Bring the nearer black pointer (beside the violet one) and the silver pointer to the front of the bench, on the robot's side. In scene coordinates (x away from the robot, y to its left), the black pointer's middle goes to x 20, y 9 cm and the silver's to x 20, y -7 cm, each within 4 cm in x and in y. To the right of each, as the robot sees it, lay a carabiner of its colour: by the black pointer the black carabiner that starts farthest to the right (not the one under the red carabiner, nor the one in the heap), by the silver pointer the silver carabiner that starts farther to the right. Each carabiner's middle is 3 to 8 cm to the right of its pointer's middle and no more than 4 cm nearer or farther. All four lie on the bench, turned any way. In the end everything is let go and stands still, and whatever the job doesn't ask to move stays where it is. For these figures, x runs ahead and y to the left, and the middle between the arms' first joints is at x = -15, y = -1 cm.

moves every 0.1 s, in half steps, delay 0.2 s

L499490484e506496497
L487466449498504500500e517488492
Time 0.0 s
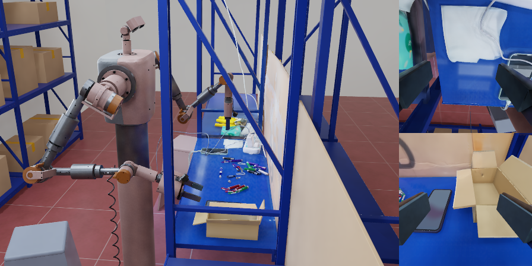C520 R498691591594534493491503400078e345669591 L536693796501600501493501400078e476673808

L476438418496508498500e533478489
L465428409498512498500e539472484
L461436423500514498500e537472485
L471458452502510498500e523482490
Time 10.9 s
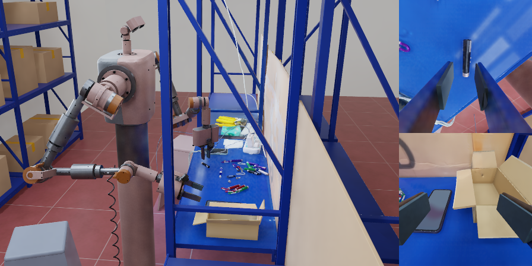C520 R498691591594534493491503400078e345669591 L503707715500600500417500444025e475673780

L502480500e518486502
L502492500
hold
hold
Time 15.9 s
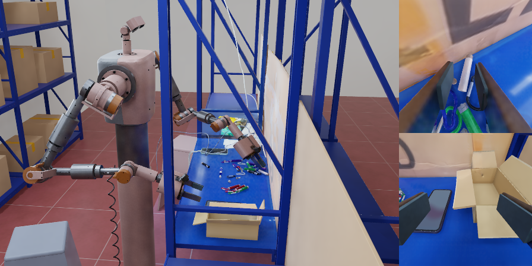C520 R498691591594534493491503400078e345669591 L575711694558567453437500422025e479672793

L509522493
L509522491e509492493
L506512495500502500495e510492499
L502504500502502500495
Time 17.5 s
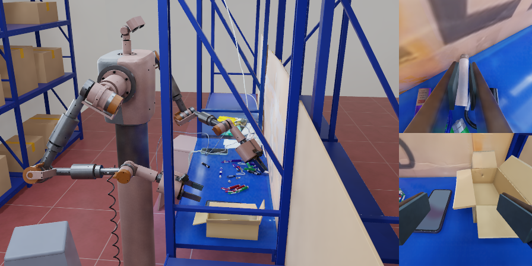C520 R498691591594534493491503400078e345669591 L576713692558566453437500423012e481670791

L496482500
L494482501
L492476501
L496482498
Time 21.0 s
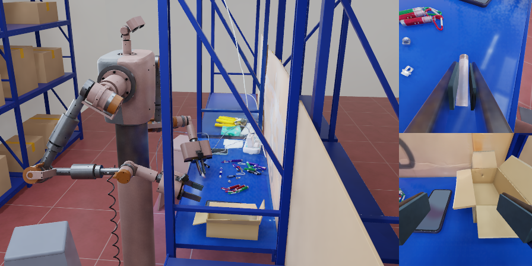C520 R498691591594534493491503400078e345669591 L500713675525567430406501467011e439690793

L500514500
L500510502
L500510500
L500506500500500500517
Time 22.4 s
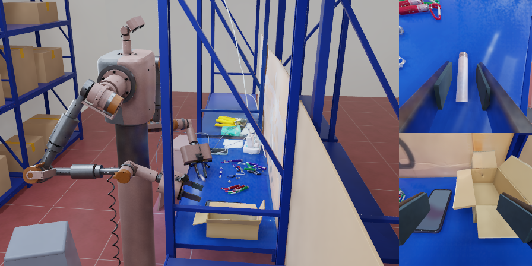C520 R498691591594534493491503400078e345669591 L499715676525567430406501467044e437690793

L502472500498500500529
L500484500500500500510
L500494498
hold
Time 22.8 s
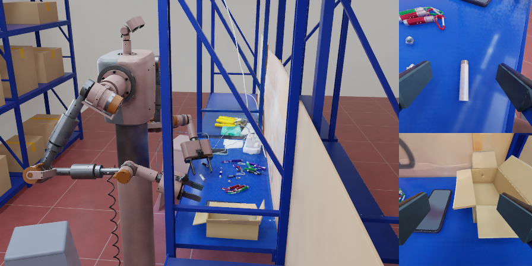C520 R498691591594534493491503400078e345669591 L500709676525567430406501467078e438690792

hold
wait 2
L509498509502498502500e508498501
L535496533507488505500e525496508
L568492564511476507500e544490516
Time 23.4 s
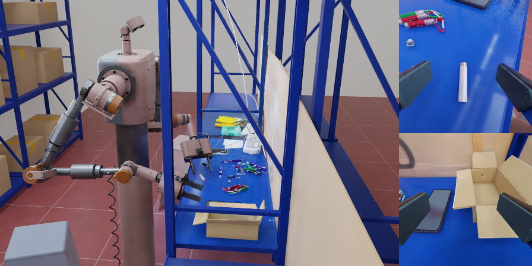C520 R498691591594534493491503400078e345669591 L499709676525567430406500467078e440690792

L597480593515466509500e560484521
L615468618517458510500e575478525
L623450633517450508500e583470528
L622436643515444507500e585466530
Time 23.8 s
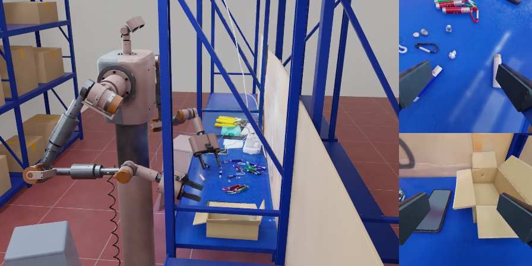C520 R498691591594534493491503400078e345669591 L517706694534576445417496445078e451687795

L610424644512442503500e581462531
L595420636508444501500e573460529
L575424618504452500500e563462524
L553436590502464498500e546470520
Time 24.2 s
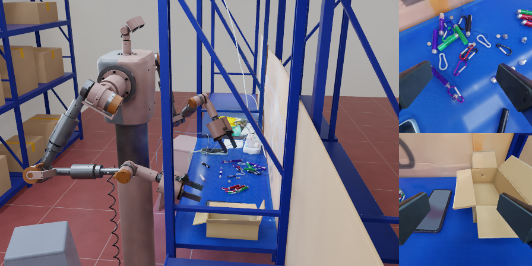C520 R498691591594534493491503400078e345669591 L540692723548582469448499415078e466680801

L529458554502478498500e527482512
L512484521500492500500e510492503
L504496504
hold
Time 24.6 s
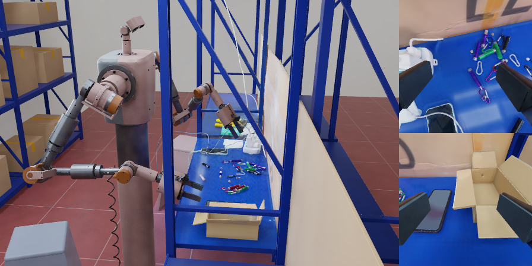C520 R498691591594534493491503400078e345669591 L547683736554582479464500407078e474675804

hold
hold
R502502502e504502500
R511506509506500503500e514512499
R520514518513498509500e530522499
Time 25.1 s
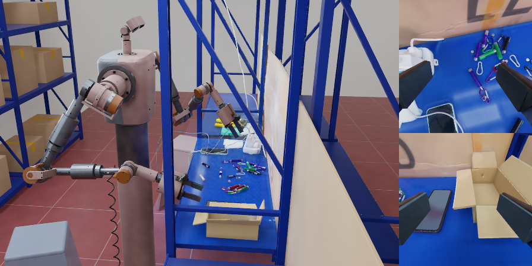C520 R498691591594534493491503400078e346670591 L548682736554582479465499406078e474675804

R531516527517498510500e544532500
R538518539519496512500e558540499
R543516550522494516500e570544497
R544512560524492518500e582544496
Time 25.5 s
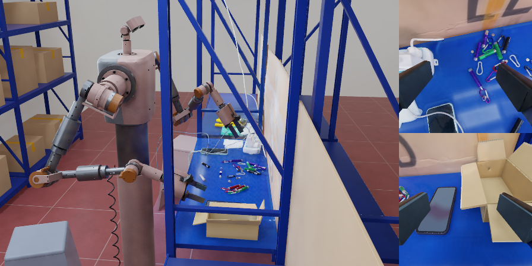C520 R503695596591542498492513401078e355676591 L548682736554582479465499406078e474675804

R543508568524488520500e590542498
R539502573524488522500e598540497
R535494575522486522500e602534497
R527488576518484520500e602528497
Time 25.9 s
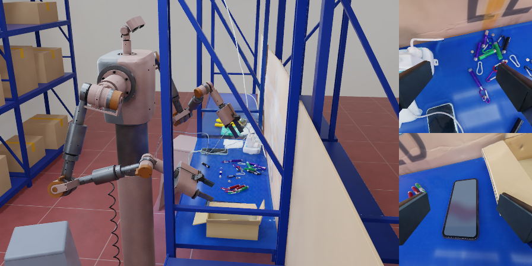C520 R510698608584553511495528404078e370683590 L548682736554582479465499406078e474675804

R519482571516484521500e600520495
R512480565512482521500e598514495
R507478556508482517500e590510496
R502478546505486516500e578504497
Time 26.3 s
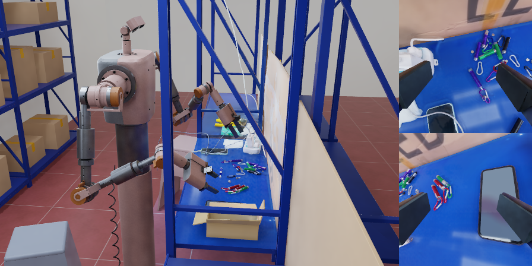C520 R515697623571564528500540408078e390688589 L548682736554582479465499406078e474675804

R497480536503488514500e564502498
R498484526501490510500e548500500
R499490514501494506500e528500499
R500496504e508500499
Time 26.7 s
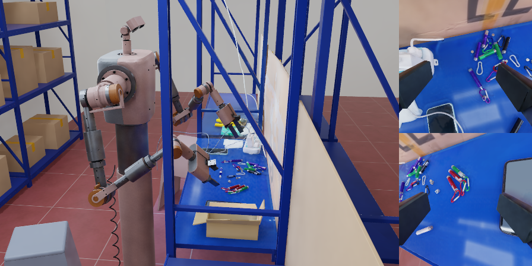C520 R514693633559571537504544410078e405689588 L548682736554582479465499406078e474675804

hold
hold
hold
hold
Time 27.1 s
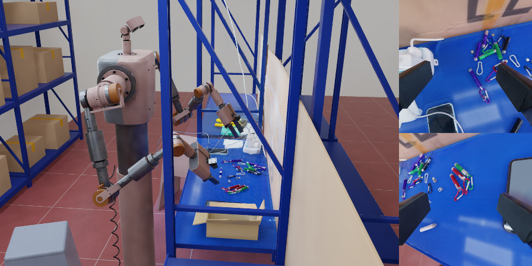C520 R514692633558572538505544410078e409689589 L548682736554582479465499406078e474675804

R503502508e502500504
R510510523502498504500e517500510
R520520544505492510500e540500520
R530528565505488516500e563498528
R536534587504486518500e582494537
R538536603500482520500e594486543
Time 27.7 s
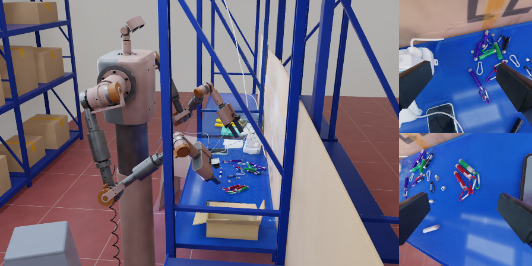C520 R517695640553573542505547412078e414689592 L548682736554582479465499406078e474675804

R535534615496478524500e607478548
R531532620492476525500e613468554
R525530616486474523500e614458556
R520526605480474522500e612446556
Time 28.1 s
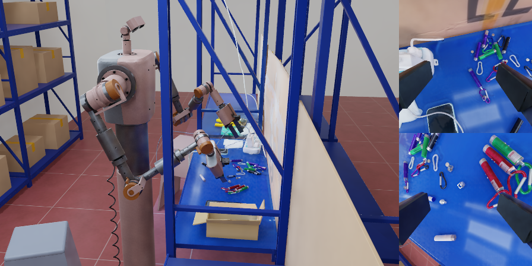C520 R525704664531582548511547412078e437684602 L548682736554582479465499406078e474675804

R516524587474478523500e608438556
R514520567470480519500e600430557
R514514547465482515500e589426554
R517506527463486511500e579424551
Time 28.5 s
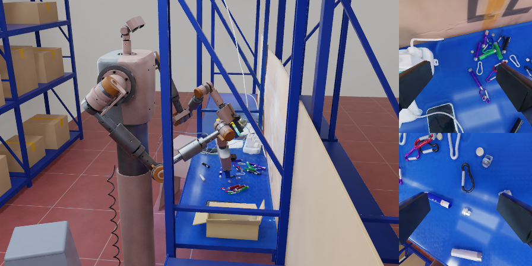C520 R528709681512592538518536408078e456674612 L548682736554582479465499406078e474675804

R521500506465490507500e567428546
R522494494466494505500e552436539
R519492488472496503500e539444533
R515490489480498500500e528460523
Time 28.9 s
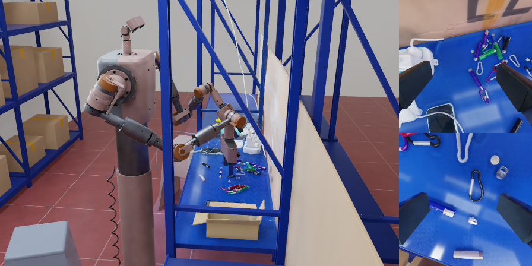C520 R531710685501599511524510404078e472659622 L548682736554582479465499406078e474675804

R511494491488500499500e515476515
R506498497e507488507
hold
hold
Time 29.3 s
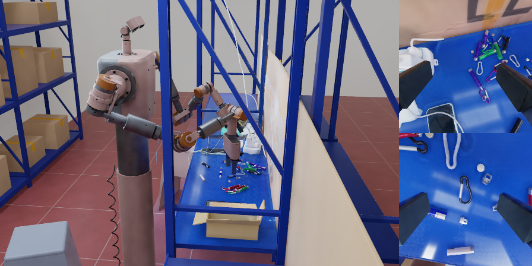C520 R534709683501600501525501403078e477653626 L548682736554582479465499406078e474675804

hold
hold
R500506500500500500460
R500512500500500500460
R500514500500500500476
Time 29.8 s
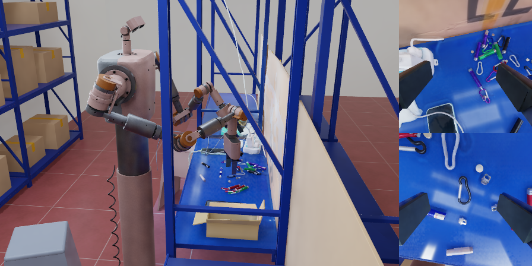C520 R534709683501600501525500403068e477653626 L548682736554582479465499406078e474675804

R500510500500500500492
R500504500
R500502500
hold
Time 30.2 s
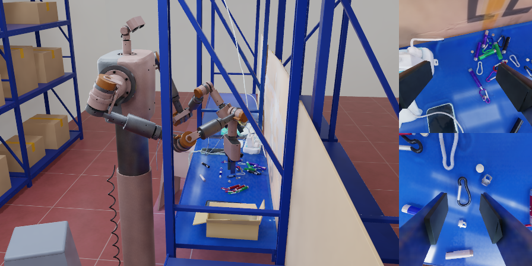C520 R534711683501600501525500403036e476653626 L548682736554582479465499406078e474675804

hold
R491512495500504500500
R485526489500510502500
R489528493
R498524496
R500520500
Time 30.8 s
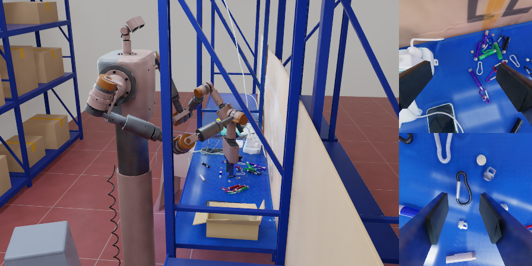C520 R532714683500600501521501402035e475655626 L548682736554582479465499406078e474675804

R498518500
R500514500
R500510500
R500504498500500500495
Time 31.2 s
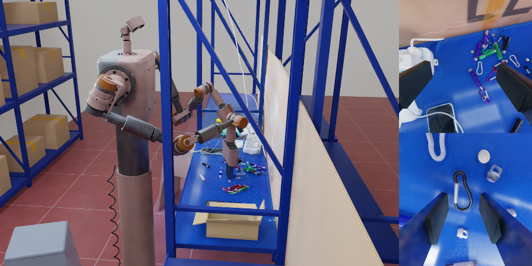C520 R532718682500600501520501402035e474656625 L548682736554582479465499406078e474675804

R500502498500498500495
R500502500500498500494
R500500500500500500494
R500502500500500500494
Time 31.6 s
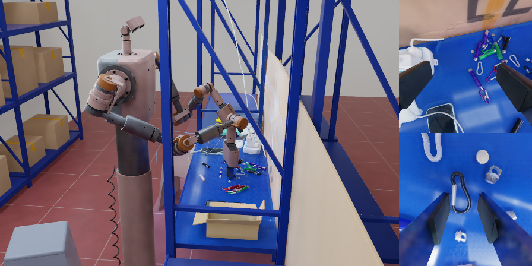C520 R532719682500600500521500402030e474657625 L548682736554582479465499406078e474675804

R496502500500500500494
R500498500500500500494
R500500500500500500494
R500500500500500500494
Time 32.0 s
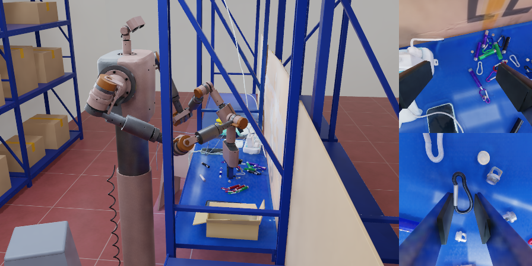C520 R532719682501600500521500402022e474657625 L548682736554582479465499406078e474675804

R500500500500500500495
R500500500500500500495
R500490500500500500507
R500478500
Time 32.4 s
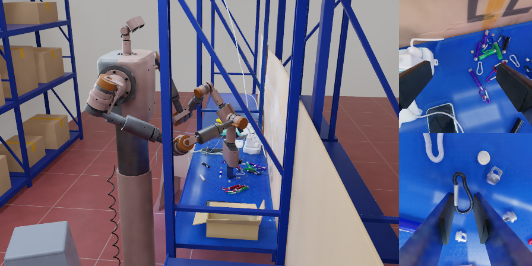C520 R532719682501600500521500402021e474657625 L548682736554582479465499406078e474675804

R500472500
R502472500
R502472500
R502472500
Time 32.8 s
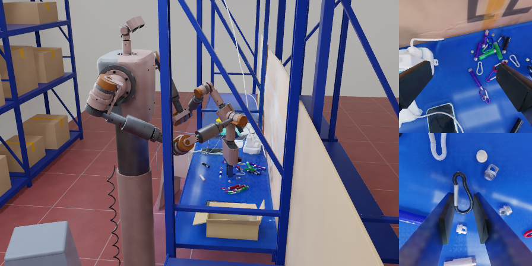C520 R532715682500600500521500402021e474656625 L548682736554582479465499406078e474675804

R502484500
R502494500
hold
hold
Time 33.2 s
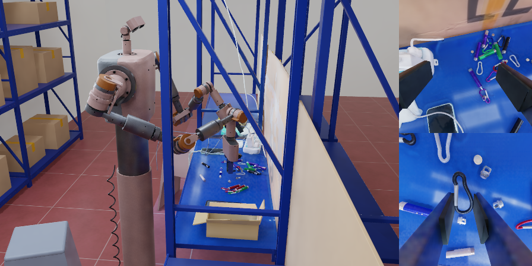C520 R532711682500600500521500402021e475655625 L548682736554582479465499406078e474675804

hold
R483498514500494500500e496504502
R438494544500478498500e486516505
R382494571500462498500e475528508
R343496581500450500500e467534511
R344498567498452500500e469530511
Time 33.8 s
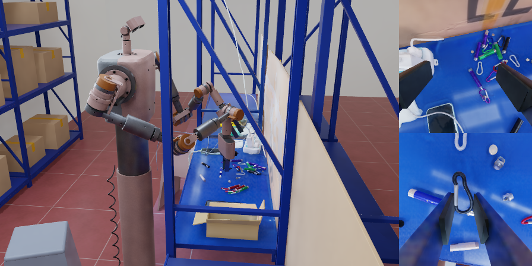C520 R520710690501600501535500406021e473657626 L548682736554582479465499406078e474675804

R389500538498466500500e479520508
R451502515500486500500e490510503
R488502503
hold
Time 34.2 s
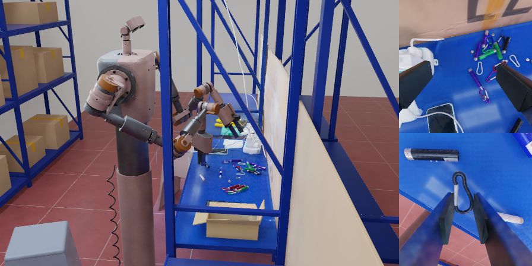C520 R496709700500600500557500418021e469662627 L548682736554582479465499406078e474675804

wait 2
R502510500
R502522498
R500526498
R500526496
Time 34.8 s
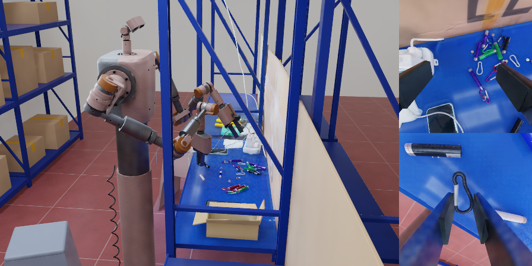C520 R496711700500600501556500417021e468662627 L548682736554582479465499406078e474675804

R500526498
R500526498
R500520498
R500514498
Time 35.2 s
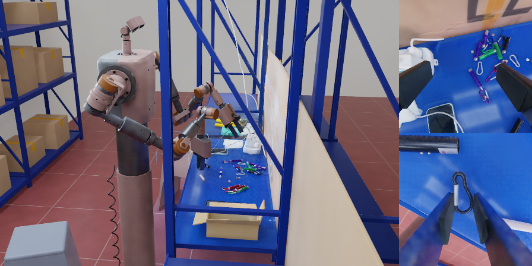C520 R496716699500600501556500417021e467664626 L548682736554582479465499406078e474675804

R500506500500500500514
R500502500500500500508e492506505
Re492504505
hold
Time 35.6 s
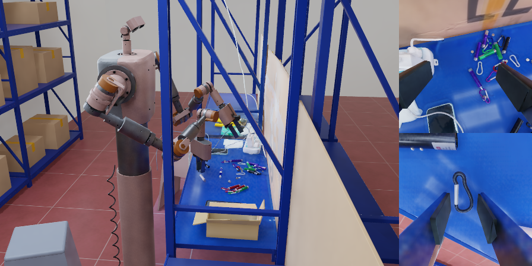C520 R497718699501600500557500418031e466665626 L548682736554582479465499406078e474675804

hold
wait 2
R500490500
R498478500
R500474500
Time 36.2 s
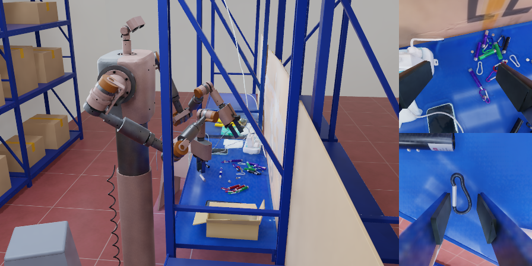C520 R497718699501600500556500417029e465665626 L548682736554582479465499406078e474675804

R502472500
R502472500
R500470502
R500482502
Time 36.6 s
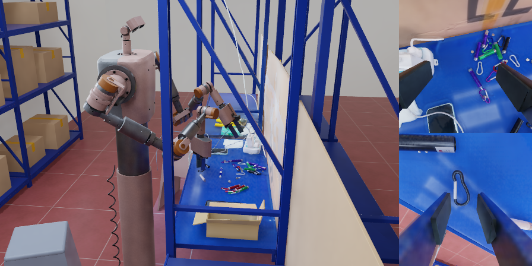C520 R497713698501600500556500417029e466664627 L548682736554582479465499406078e474675804

R500494502
hold
hold
R524500500500506498500e506494501
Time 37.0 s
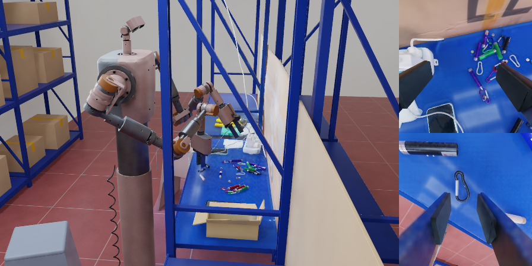C520 R497711699501600500556500417029e468662627 L548682736554582479465499406078e474675804

R584498498503524494500e518478504
R648496492507542487500e533462507
R685492481506552481500e541450510
R686488467506552481500e539446512
R655488459505542486500e533452511
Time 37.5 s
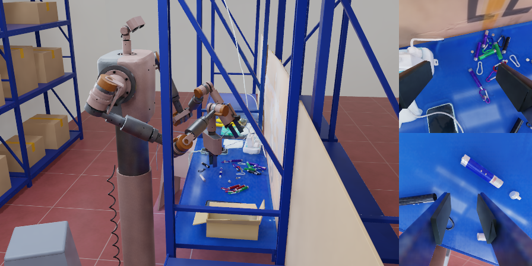C520 R517710698507600502538500407029e472658628 L548682736554582479465499406078e474675804

R598492469503528492500e521468508
R537496487502512496500e508486503
R506500499
R500500500
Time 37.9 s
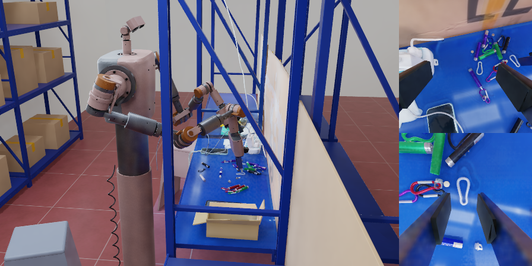C520 R545708691518598502511500401029e478650630 L548682736554582479465499406078e474675804

hold
hold
R492504499499492506500
R482506496497484512500
R487504495499490508500
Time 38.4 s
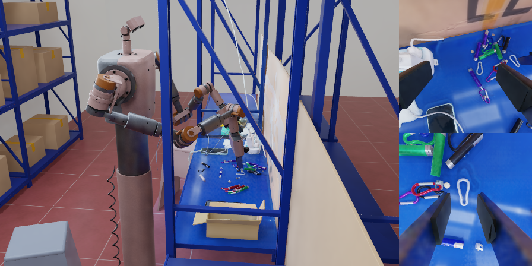C520 R545708691517598502512500401029e478650630 L548682736554582479465499406078e474675804

R492504497499492506500
R487504495499490508500
R487504495499490510500
R494508497499494506500
